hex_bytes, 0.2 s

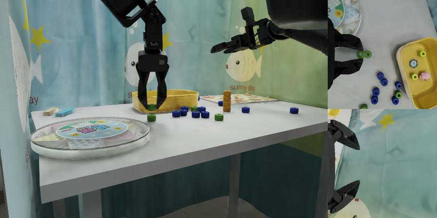R 247 -25 1254, -61 29 73, 77 1 64, 92. L -36 140 778, -3 97 24, 99 0 11, 26. Camera 194, 0 19 98, 100 0 0

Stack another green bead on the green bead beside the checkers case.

800800800800800800000868803887800800800D56
